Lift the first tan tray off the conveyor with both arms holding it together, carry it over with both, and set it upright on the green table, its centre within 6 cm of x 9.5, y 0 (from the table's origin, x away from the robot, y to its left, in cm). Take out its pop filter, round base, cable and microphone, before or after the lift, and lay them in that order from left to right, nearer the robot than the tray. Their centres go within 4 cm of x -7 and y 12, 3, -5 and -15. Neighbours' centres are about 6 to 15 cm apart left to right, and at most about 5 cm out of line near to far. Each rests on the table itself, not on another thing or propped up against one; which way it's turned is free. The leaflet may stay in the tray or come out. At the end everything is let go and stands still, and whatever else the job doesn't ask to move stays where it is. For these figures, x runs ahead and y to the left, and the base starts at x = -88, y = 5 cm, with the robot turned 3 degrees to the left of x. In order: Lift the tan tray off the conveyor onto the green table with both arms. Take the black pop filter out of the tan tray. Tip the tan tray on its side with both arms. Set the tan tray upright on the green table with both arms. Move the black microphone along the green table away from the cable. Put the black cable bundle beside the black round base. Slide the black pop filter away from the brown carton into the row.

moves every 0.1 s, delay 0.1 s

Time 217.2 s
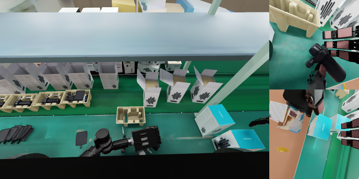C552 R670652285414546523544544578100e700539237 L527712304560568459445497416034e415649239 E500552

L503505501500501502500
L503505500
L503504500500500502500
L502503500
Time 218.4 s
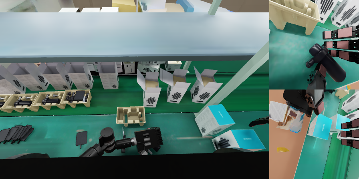C552 R670652285414546523544544578100e700539237 L529718304555571457444493417034e417647244 E500552

L500502501
L501502500e497500506
L501501500e496501506
L499502501
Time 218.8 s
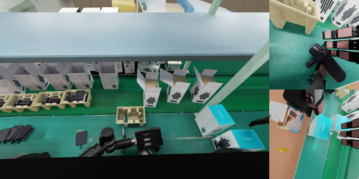C552 R670652285414546523544544578100e700539237 L530718304555571456444493417034e417647245 E500552

L500502501
L500502500
L500502500
L500502500
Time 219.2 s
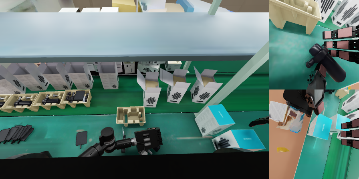C552 R670652285414546523544544578100e700539237 L529719304555571457444493417034e417647246 E500552

hold
hold
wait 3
L500502500
L500504500
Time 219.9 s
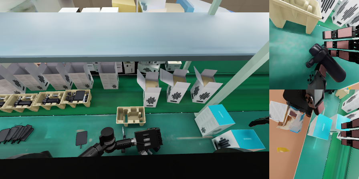C552 R670652285414546523544544578100e700539237 L529720304555571457444493417034e417647246 E500552

L500503500500500500535
L500501500500500500535
L500500500500500500508
hold
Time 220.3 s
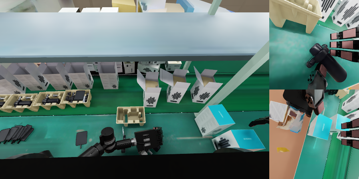C552 R670652285414546523544544578100e700539237 L529721304555571457444493417067e418647247 E500552

hold
hold
hold
L500492500
L500484500
